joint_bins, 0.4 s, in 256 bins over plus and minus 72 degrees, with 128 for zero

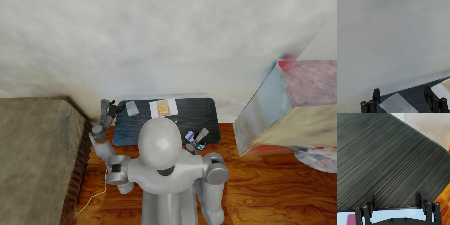R joints -37 2 -23 -129 25 21 -70, 282 -251 14, 57 -51 -64, -67 -74 0, 70. L joints 4 11 -31 -126 -2 49 -47, 461 324 226, 93 -25 -26, -26 -97 3, 70. Camera -146 -24 1228, 47 1 -88, -1 -100 -2

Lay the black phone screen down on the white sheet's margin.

125 132 128 124 127 127 131 255 128 128 128 128 128 128 128 255
